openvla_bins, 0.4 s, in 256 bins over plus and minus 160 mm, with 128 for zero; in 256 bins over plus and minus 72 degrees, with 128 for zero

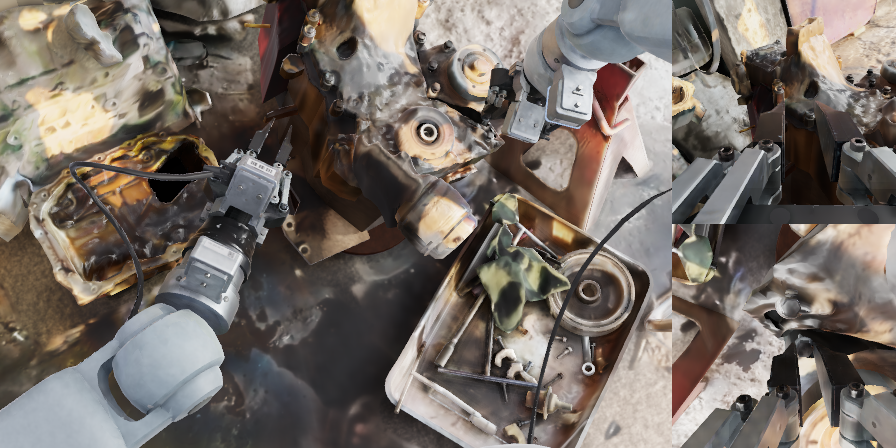R 216 -155 1017, -24 20 95, -95 -23 -19, 13. L -64 -106 810, 29 -79 54, 90 41 11, 20. Camera 1195, 0 -40 -92

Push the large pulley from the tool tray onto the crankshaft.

129 127 127 128 128 128 69 128 128 128 128 128 128 49
